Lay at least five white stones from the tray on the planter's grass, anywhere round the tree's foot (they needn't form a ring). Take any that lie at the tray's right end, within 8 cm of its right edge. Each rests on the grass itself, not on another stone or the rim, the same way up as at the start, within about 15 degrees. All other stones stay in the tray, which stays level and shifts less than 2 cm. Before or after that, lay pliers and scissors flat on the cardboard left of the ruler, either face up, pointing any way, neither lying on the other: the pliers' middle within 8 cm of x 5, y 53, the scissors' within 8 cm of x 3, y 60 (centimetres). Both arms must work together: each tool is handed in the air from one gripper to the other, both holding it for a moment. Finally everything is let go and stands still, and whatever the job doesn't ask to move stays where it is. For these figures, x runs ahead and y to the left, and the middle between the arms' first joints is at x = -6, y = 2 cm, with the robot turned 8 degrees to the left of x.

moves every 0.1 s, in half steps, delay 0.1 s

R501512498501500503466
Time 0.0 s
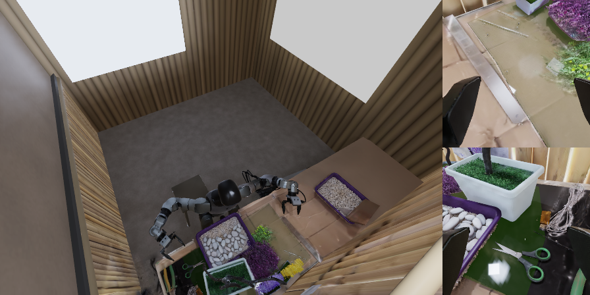C554 R442817297578528444441505420082e425811366 L608821352494560420400496504082e577812407

R501524494503500508466
R502550487506500516477
R504570482508498524494
R508584479509496527500
R508588479511492528500
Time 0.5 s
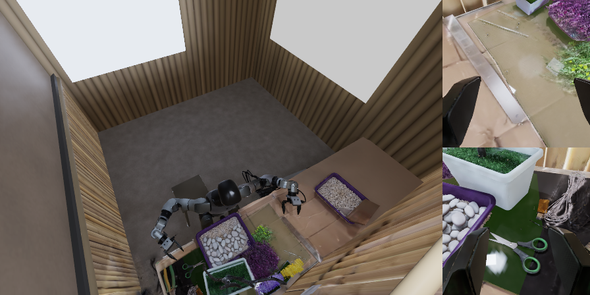C554 R442825295575537445440502420048e425812364 L608821352494560420400496504082e577812407

R503564486508494520500e498496481
R500564487510492520500e498492477
R499564488510490520500
R500558487507490517500
R498552490508492515500
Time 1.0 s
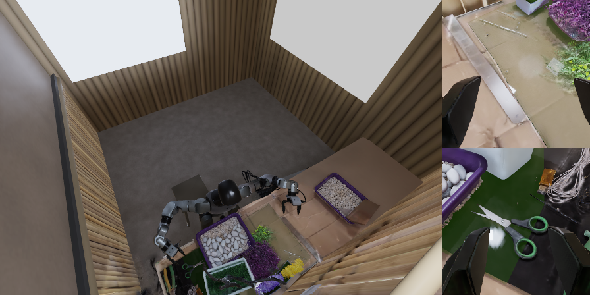C554 R443840291571552453445499416048e425813359 L608821352494560420400496504082e577812407

R497546492509492513500
R496540494507492512500
R495534496505492512500
R497528496505494509500
R500520496505494507500
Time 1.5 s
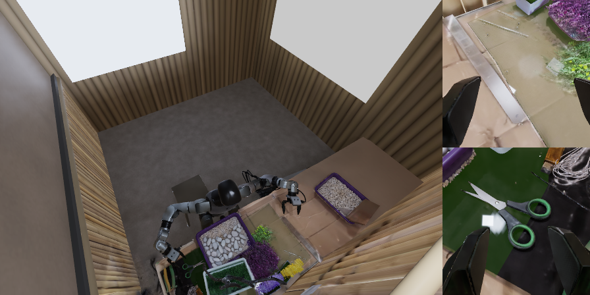C554 R442848290569560459449499414048e425814354 L608821352494560420400496504082e577812407

R499518497504494506500
R499516497504494506500
R499516497504494506500
R500516496504496506500
R501510498502496505500e500490491
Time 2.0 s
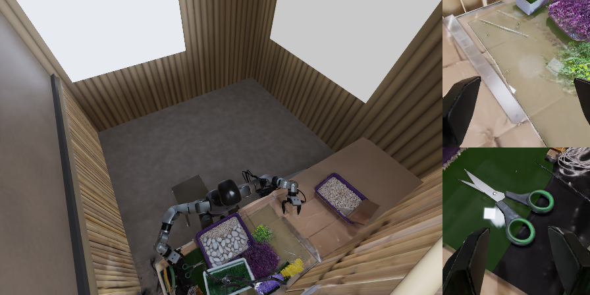C554 R442852289568563463452499412048e426815351 L608821352494560420400496504082e577812407

R501506498e498488495
hold
R504496495
R504494497
R504494495
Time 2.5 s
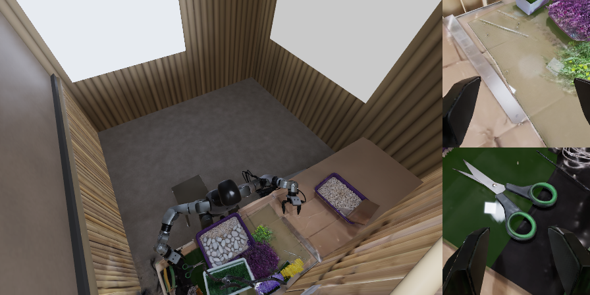C554 R442854289567566465454499411048e426814350 L608821352494560420400496504082e577812407

R504494497
R503496499
hold
hold
hold
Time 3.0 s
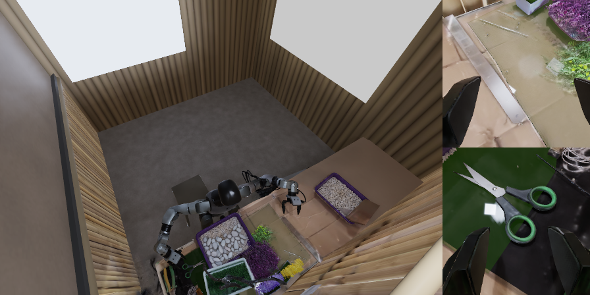C554 R442853289567565465454499411048e426814350 L608821352494560420400496504082e577812407

hold
R502506496
R503514495500502500500
R506528492
R505536494502504501500
R504536495
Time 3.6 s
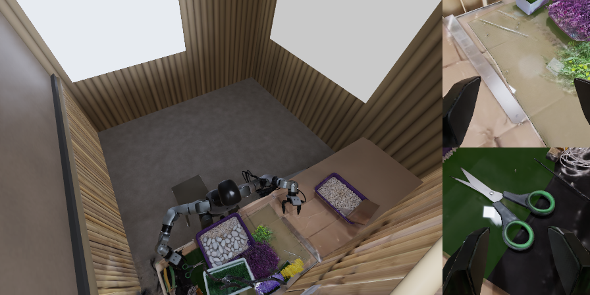C554 R444855287568564463453499412048e426815349 L608821352494560420400496504082e577812407

R500528500
R502524501
R502522501
R504524500
R503522499501502503500
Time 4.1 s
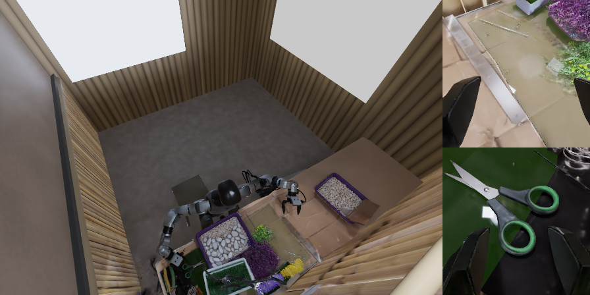C554 R445859286567564462452499412048e427817348 L608821352494560420400496504082e577812407

R503522499
R504520500
R504516502
R501512503
R499508502
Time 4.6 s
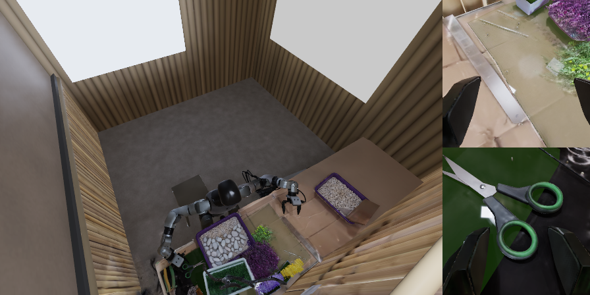C554 R446862286567564462451498413048e428819348 L608821352494560420400496504082e577812407

R501506503
R499506502
R498506504
R498508504
R498506504
R498506504
R498506504
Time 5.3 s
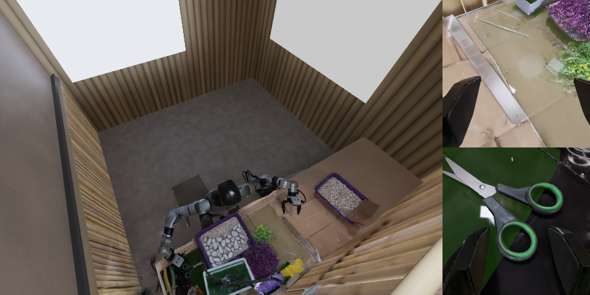C554 R446862285567564462452498412048e428819348 L608821352494560420400496504082e577812407

R498506504
R498506504
R498506504
R498506504502500501473 L500500500500500500460
R498506504502500501473 L500500500500500500460
R497506501502502501484 L500500500500500500470
R497504501502504501487 L500500500500500500489
R497504501502502501487
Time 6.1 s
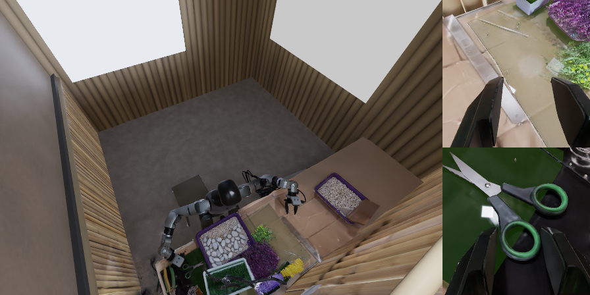C554 R446862286567564463453498412034e428819348 L608821352494560420400496504040e577812407

R498502499502502501487
R497504501
R496504503
R497504501
R497504501
R496498500 L498500499
R493494501 L497500496
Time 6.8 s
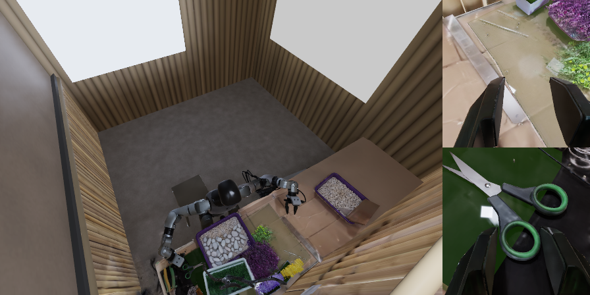C554 R446862285567564462453497412034e428819347 L608821352494560420400496504039e577812407

R487480496499502497490 L492500494498502499500
R482464491496502494490 L489500490
R483442485489504486490 L483498485496504498500e496496509
R491422482478504476490 L479498483496504498500e495494511
R507404481468504469490 L473494478493506496500
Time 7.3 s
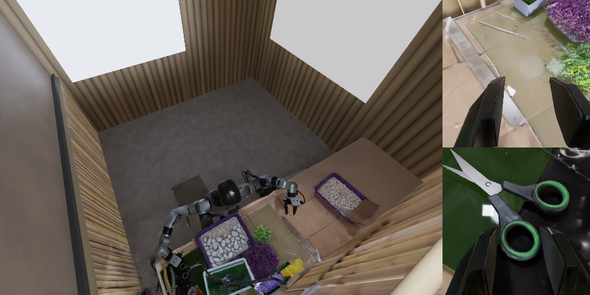C554 R442859286567563461450500414034e428818348 L607822351494560420400496505039e577813407

R517396484462504464490 L471490473491508496500
R542398492458500464490 L470494474493506496500
R557400497455496465490 L470498474495506497500
R547424499465494476490 L477500482
R555432502467494482490 L479500483496504498500
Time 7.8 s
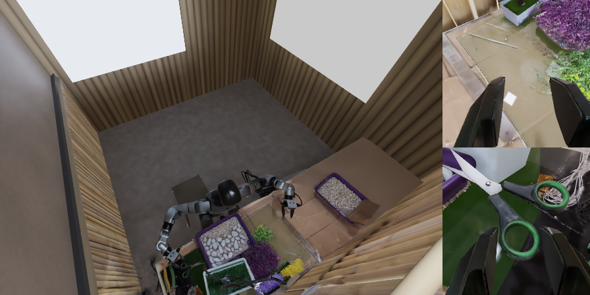C554 R447845286577538448446494416034e427820354 L601821346492557418400499509039e577814408

R564438507466494483490 L476500481496504498500
R556446509471492486490 L480498486
R562448510470490488490 L477500484498504499500
R569452514470490488490 L476500481496504498500
R585456522468488489490 L469500476496506498500
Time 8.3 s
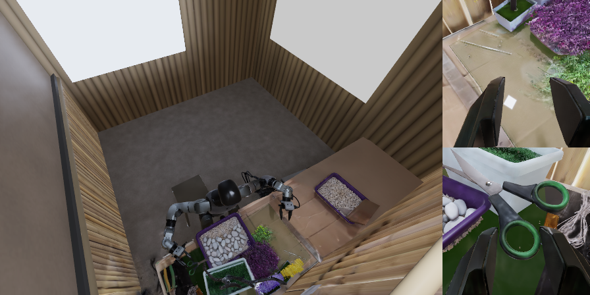C554 R458837287581522445447485416034e428823359 L597821343491555417401501512039e577815407

R588464525468486493490 L469502476496506498500
R590468526469486496490 L469500476496506498500
R590472526470486497490 L468500475496506498500
R592474527472484498490 L469502476497506501500
R591476529473484500490 L469504476497506501500
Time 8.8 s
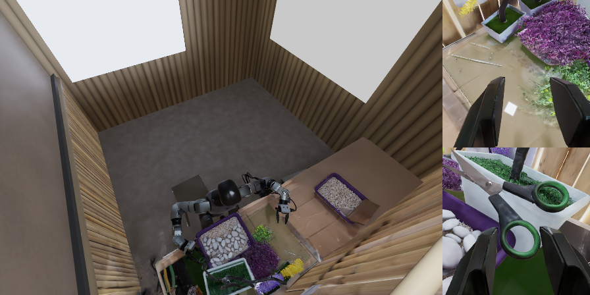C554 R475833291585509448452472417034e431828362 L591820337489552415401504516039e578817405

R591480529475484501490 L469504476498506499500
R591482529475484501490 L468504475498506499500
R591484529477482502490 L468504475498506499500
R591488529478482505490 L468504475498506499500e503496495
R591490529479482506490 L468504478498506499500e504492497
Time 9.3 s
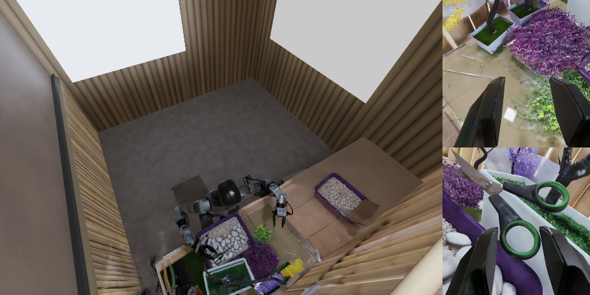C554 R493832295589504455461457418034e434832359 L584820332486550415402506519039e579819401

R591492529481482506490 L467500477498508499500
R591494529482482509490 L466498474496508500500
R591494529484482510490 L468500473496508498500
R589496528485480513490 L468502475498508499500
R589498528489480514490 L468502475498508499500
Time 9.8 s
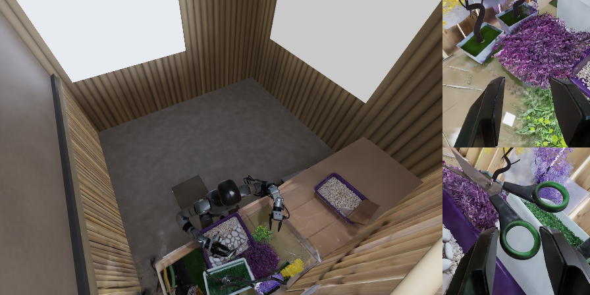C554 R512831299593507465474445421034e438836349 L578820327483549415403507524039e580818400

R588500525490480520490 L468502475498508499500
R589500523492480521490 L468504475498508499500
R587502518497480525490 L468504475498506499500
R585504513502478528490 L468504475498508499500
R576504504512480535490 L467504477498508499500
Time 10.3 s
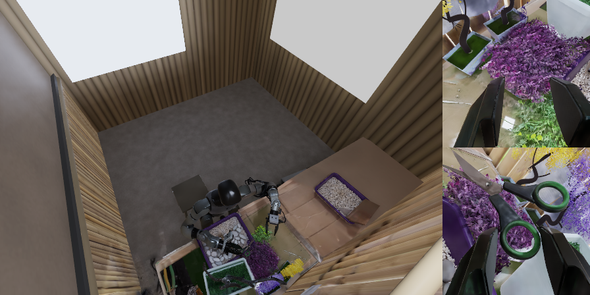C554 R531831301595519477494437423034e448836333 L572821322479548415405509528039e581817397

R565506498518484536490 L470504479498508499500
R541506502516490526490 L478502485e503486499
R531504500522492524490 L478504485498506499500e503486499
R528496493524492523490 L479504483
R527488495521494517490 L480504486
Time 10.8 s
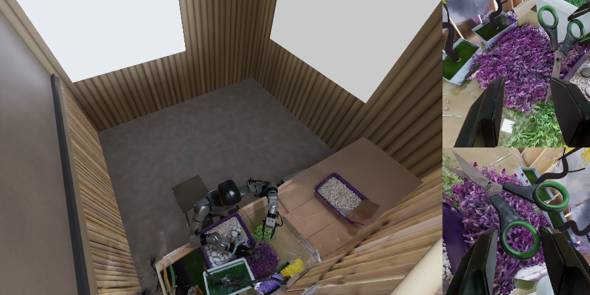C554 R542832299590542487513447416034e462830319 L566823318476548416406510533039e582815395

R519492494523496516490 L484502488497504501500
R517488497522498513490 L486502489
R518482495522498513490 L486502489496504498500
R513484500514496507490 L491500491
R512484499514496507490 L492500494
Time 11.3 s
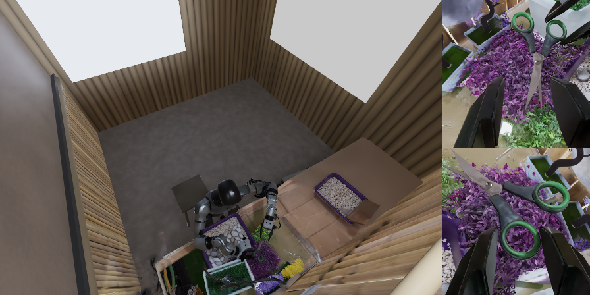C554 R545832297583556495518464409034e470823313 L563824316473548416407510535039e582814394

R513480500519498507490 L495498493
R517476497522498509490 L493498492498502499500
R514480498519500507490 L495498493
R512482499515498505490 L495498493
R511482505509496500490 L497498496
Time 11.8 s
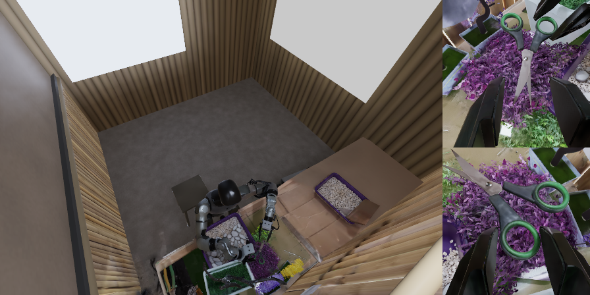C554 R546832294578563501518479404034e475818311 L561825315472548417407510537039e582814393

R510478507502496496490 L499494497
R511476510498494495490 L499494497
R511476510496494494490 L501494498
R511474510496494494490 L502494496
R509480509498494495490 L501494498
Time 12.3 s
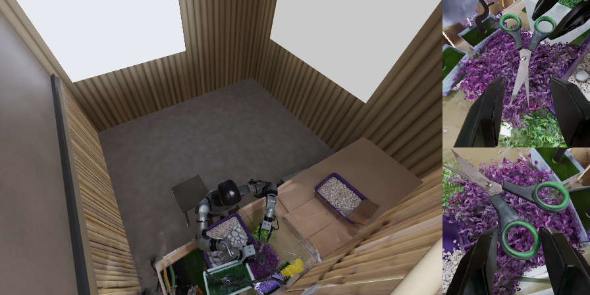C554 R546832294577564503518483403034e476817311 L561826315473548417407510537039e582814393

R505484507497496496490 L501494498
R503492504
R502496501
hold
hold
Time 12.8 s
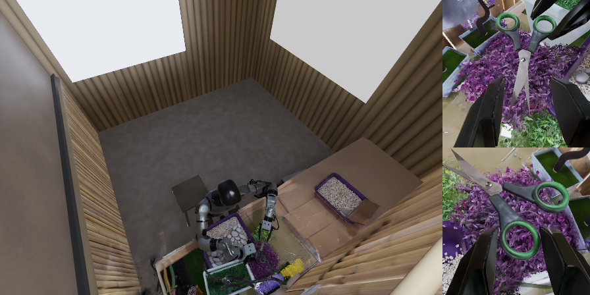C554 R547830295578563504520481404034e477816311 L561825315473547416408511537039e583814393

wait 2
L499504493500502500500
L499510488
L499520479503504499500
L501526476
L501528476504504497500
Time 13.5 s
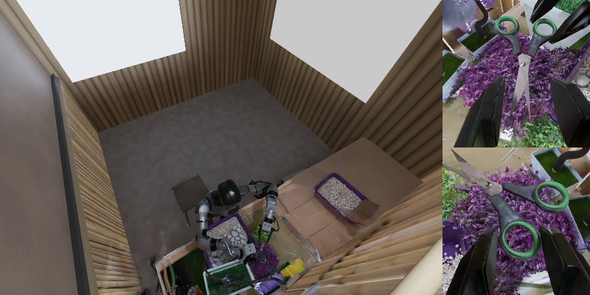C554 R547830295578563504520482404034e477816311 L561825312471546416408511538039e583814391

L498528481
L496524485
L495520487
L497518488
L500514491
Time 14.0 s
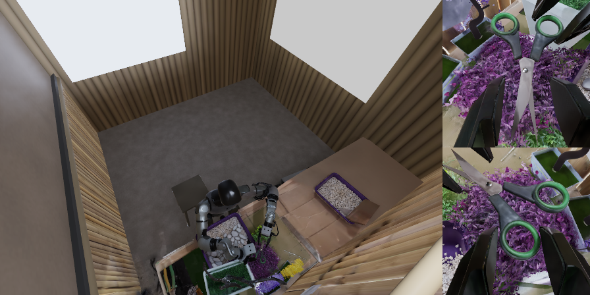C554 R547830295578563504520482404034e477816311 L560829308469548418409511540039e583815387

L500512491
L498510490
L497508492
L499506497
L503504499
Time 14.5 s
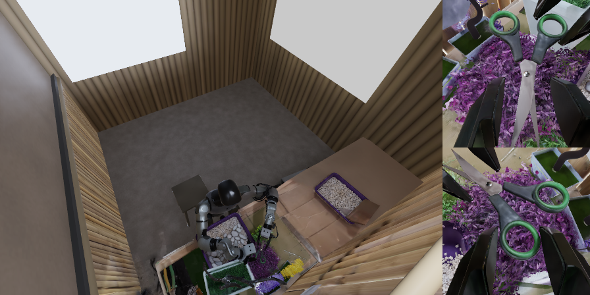C554 R547830295578563504520482404034e477816311 L559831307469548418409510540039e583816385

hold
hold
hold
L498502499500502500462
L498500499500502500462
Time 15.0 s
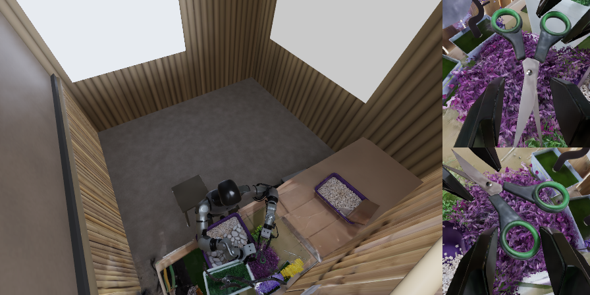C554 R547830295578563504520482404034e477816311 L560832307470548418409511540032e583816385

L498500499500500500476
L497498501500500500485
L497498501500500500485
L498498499500500500485
hold
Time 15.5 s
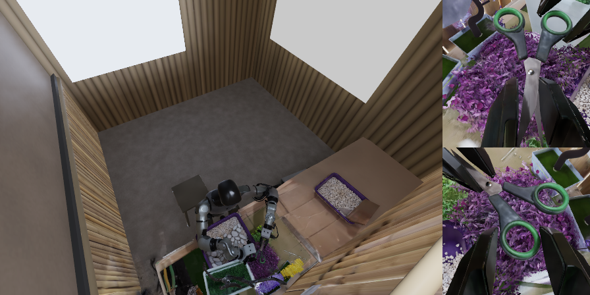C554 R547830295578563504520482404034e477816311 L560832306470549418409511540016e583816385

hold
hold
hold
R500500500500500500515
R500500500500500500515
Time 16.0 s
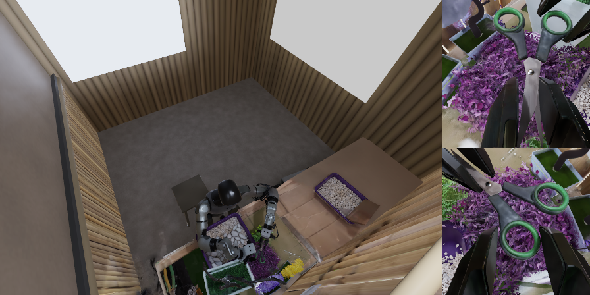C554 R547830295578563503519481404035e477816311 L559832307470549418409511540015e583816385

R498502504502498501511 L503498499498500499487
L504502502500500500487
L502502501500500500487
L504502502
hold
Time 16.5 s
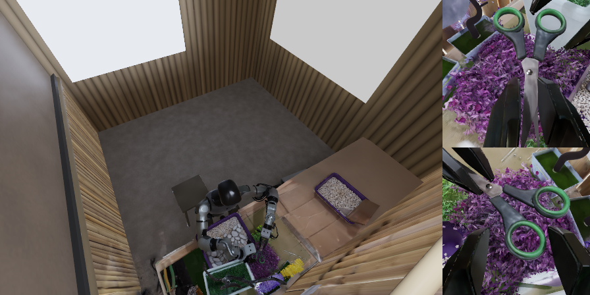C554 R548830295578563504520481404047e477816311 L559831306469548418409510540014e583816385

R494494499
R489490499
R474476498 L504502502
R465466499 L503502504500498500490
R454460493500506496500 L516502512498492504490
